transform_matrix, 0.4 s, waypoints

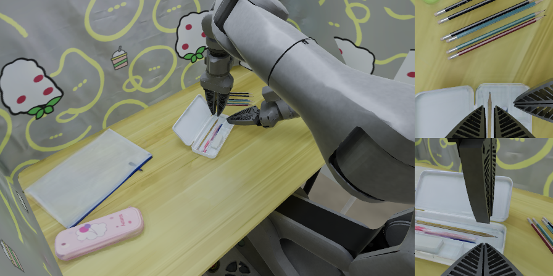R 527 -30 24, 70 54 -46, 62 -79 1, 0. L 568 3 54, 3 -3 -100, -90 -44 -1, 11. Camera 8 511 722, 53 -44 -73, -63 -77 1
right matrix: 0.358 0.617 0.701 0.527 0.290 -0.787 0.545 -0.030 0.887 0.008 -0.461 0.024; gripper: 0.000
left matrix: 0.435 -0.900 0.027 0.568 -0.900 -0.435 -0.031 0.003 0.040 -0.011 -0.999 0.054; gripper: 0.011

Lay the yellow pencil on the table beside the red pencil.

right matrix: 0.362 0.619 0.697 0.525 0.291 -0.785 0.547 -0.031 0.886 0.005 -0.464 0.021
left matrix: 0.434 -0.901 0.029 0.567 -0.900 -0.434 -0.034 0.002 0.043 -0.011 -0.999 0.028; gripper: 0.012
